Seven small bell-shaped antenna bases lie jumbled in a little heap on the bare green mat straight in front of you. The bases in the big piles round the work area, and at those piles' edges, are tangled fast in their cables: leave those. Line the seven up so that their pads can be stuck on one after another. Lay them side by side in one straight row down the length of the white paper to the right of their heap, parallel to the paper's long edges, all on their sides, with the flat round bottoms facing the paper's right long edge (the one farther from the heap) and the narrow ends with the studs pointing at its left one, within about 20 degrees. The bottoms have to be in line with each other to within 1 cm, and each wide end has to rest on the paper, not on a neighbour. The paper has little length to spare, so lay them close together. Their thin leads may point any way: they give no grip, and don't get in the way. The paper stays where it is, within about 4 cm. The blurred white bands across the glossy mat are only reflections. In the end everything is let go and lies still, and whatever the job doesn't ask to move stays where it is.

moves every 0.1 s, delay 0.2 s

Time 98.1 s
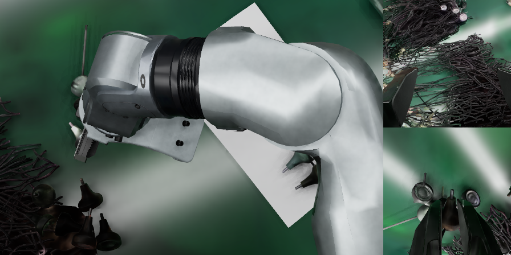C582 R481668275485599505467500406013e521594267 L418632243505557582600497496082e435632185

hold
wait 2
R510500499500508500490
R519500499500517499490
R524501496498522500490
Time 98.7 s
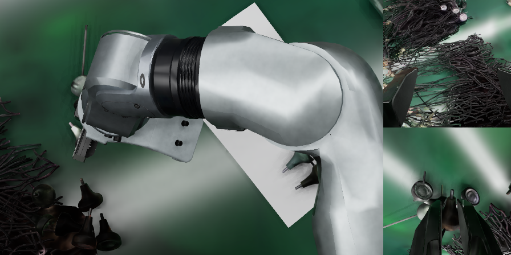C582 R481667275485599506466500406013e523593267 L418632243505557582600497496082e435632185

R524502493498523500490
R525501493498523499490
R523501492498523499490
R522502492497523500490
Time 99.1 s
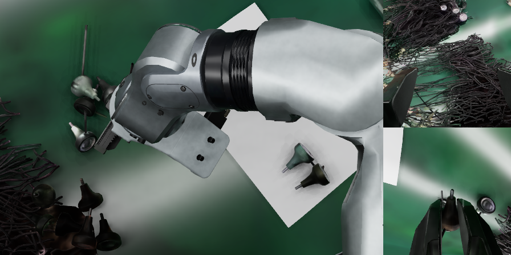C582 R490667276488599510442501418013e531593269 L418632243505557582600497496082e435632185

R523502493498524500490
R521501493498523500490
R521501493498523500490
R522502494498523500490e524508496
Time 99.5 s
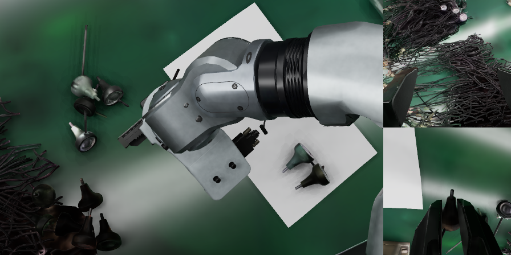C582 R499667275492599512421501438013e540594269 L418632243505557582600497496082e435632185

R522502493498524500490e524509495
R519501494498523500490
R518500495498523500490
R519501494498523500490
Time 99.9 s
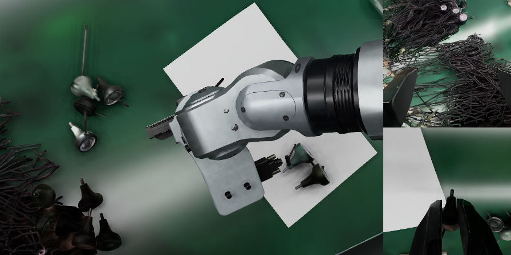C582 R507667274496599513407501464013e549596267 L418632243505557582600497496082e435632185

R520501494498524500490
R518501494498523501490
R518502494498523501490
R518502494498524500490
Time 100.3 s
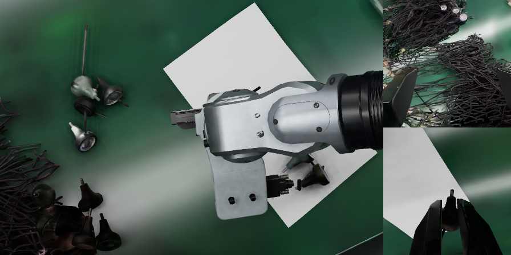C582 R514666273500599513400501492013e555596265 L418632243505557582600497496082e435632185

R517502494497524500490
R517501494497524500490
R517502494498524501490
R515502494498523501490e512507492
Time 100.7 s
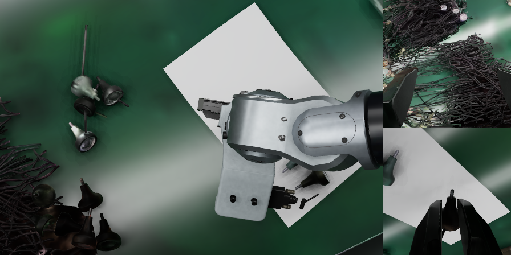C582 R520666273502599511402500521013e559596262 L418632243505557582600497496082e435632185

R514502494498523501490
R512501496498523501490
R511500497499524500490
R511505496498524500490
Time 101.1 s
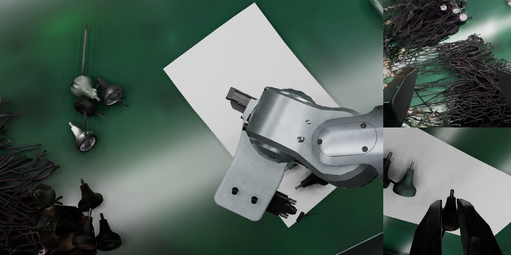C582 R526667272504600508412500548013e563598260 L418632243505557582600497496082e435632185

R509509495499524501490
R505514496499515501490
R502515497499507500490
R501514498
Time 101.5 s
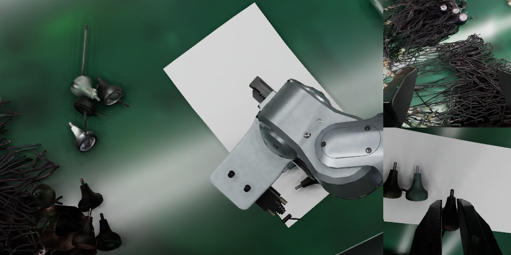C582 R529668271506600506429500571013e564600259 L418632243505557582600497496082e435632185

R503513497
R504512496
R503511497
R502511497
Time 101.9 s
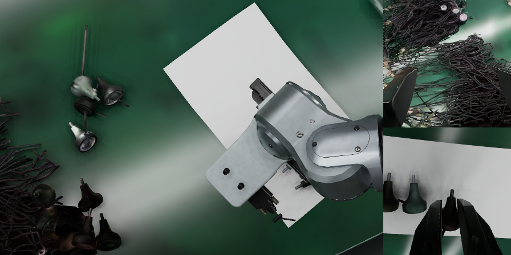C582 R529672271506600505432500574013e563602260 L418632243505557582600497496082e435632185

R502511497
R503509497
R502506497
R502504496
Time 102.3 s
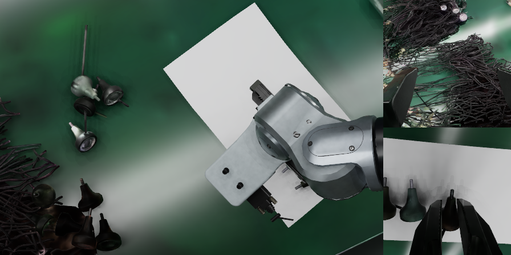C582 R529674271506600505433500574013e562604260 L418632243505557582600497496082e435632185

R502503496
R502503496
R502503496
R501502497
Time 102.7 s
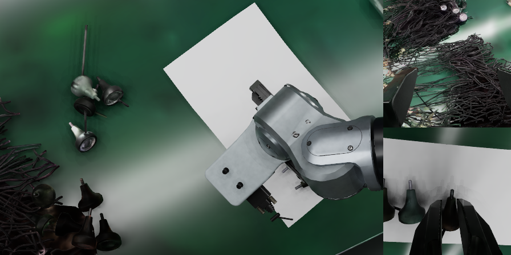C582 R529675271506600505433500574013e562604260 L418632243505557582600497496082e435632185

R500502498
R500501498
hold
hold
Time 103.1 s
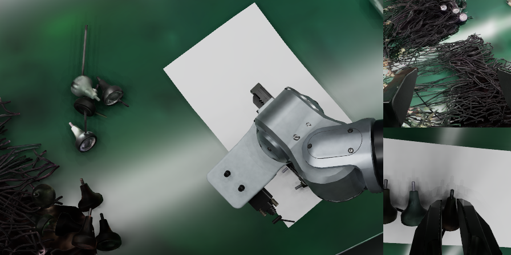C582 R530676271507600505432501574013e562605260 L418632243505557582600497496082e435632185

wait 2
R502500501
R503499502
R503500502
R502501502
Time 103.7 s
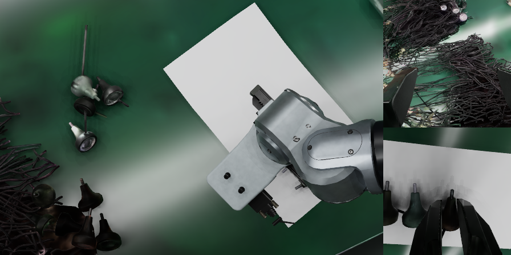C582 R530676270506600505432501573013e562605260 L418632243505557582600497496082e435632185

R501501502500501500514
R501500501500501500510
R501500501500500500507
hold
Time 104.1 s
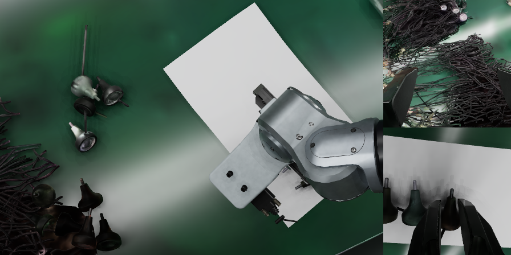C582 R530676271506600505432501573019e563604260 L418632243505557582600497496082e435632185

hold
hold
R501494501
R500488500
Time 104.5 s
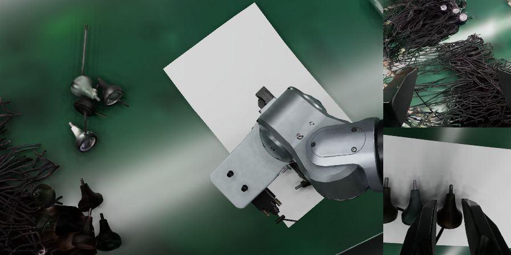C582 R530676271506600505432501573023e563604259 L418632243505557582600497496082e435632185

R499482499
R497479499
R482483499499506502500
R467487499498513502500
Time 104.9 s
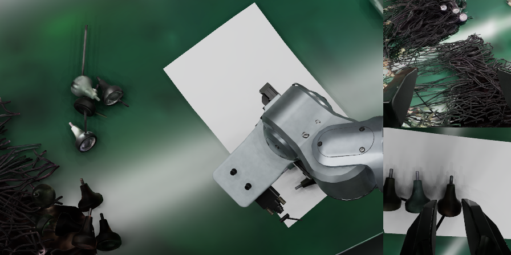C582 R531672271507600506432500573023e563602260 L418632243505557582600497496082e435632185

R466491500499515502500
R467492501499518501500
R466492503499520501500
R470493502499517502500
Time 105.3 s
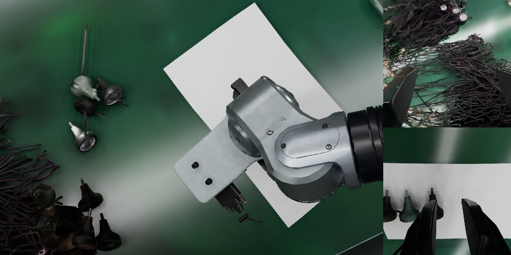C582 R521668271505600503441500581023e556605263 L418632243505557582600497496082e435632185

R471493504500519502500
R466493503500520502500
R471494502500515502500
R475494505500518502500
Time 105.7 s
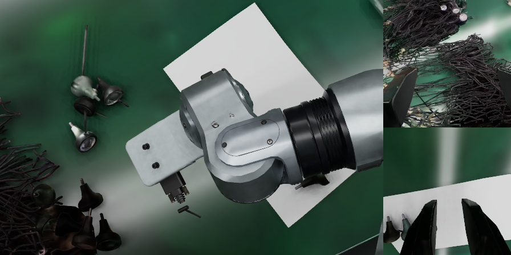C582 R510667270504600501458501591023e545609266 L418632243505557582600497496082e435632185

R470494504500520503500
R461494502500523504500
R464494504501526504500
R468495494496526503500
